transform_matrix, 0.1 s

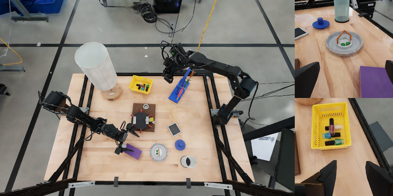R 262 -92 186, 18 58 -80, 94 -34 -3, 33. L -157 84 85, -33 -86 -39, -93 36 1, 78. Camera -253 6 932, 41 1 -91, 1 -100 -1
right matrix: 0.287 0.942 0.177 0.262 0.746 -0.335 0.575 -0.092 0.601 -0.033 -0.799 0.186; gripper: 0.033
left matrix: -0.132 -0.934 -0.333 -0.157 -0.369 0.358 -0.858 0.084 0.920 0.009 -0.392 0.085; gripper: 0.078

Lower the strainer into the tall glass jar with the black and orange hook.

right matrix: 0.299 0.936 0.187 0.263 0.724 -0.350 0.594 -0.126 0.622 -0.042 -0.782 0.202; gripper: 0.034
left matrix: -0.132 -0.934 -0.333 -0.157 -0.369 0.358 -0.858 0.084 0.920 0.010 -0.391 0.085; gripper: 0.079
